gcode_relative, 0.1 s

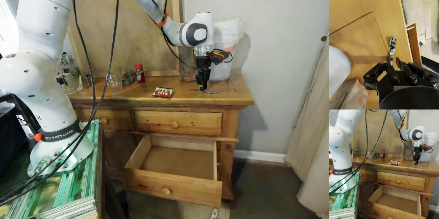R 649 124 25, -2 -1 -100, -82 -57 2, 29. Camera 224 -584 354, 24 85 -47, 94 -32 -11

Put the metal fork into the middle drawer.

G91 G1 X0.0 Y-0.1 Z-1.7 A0.0 B0.0 C0.0 S29.7
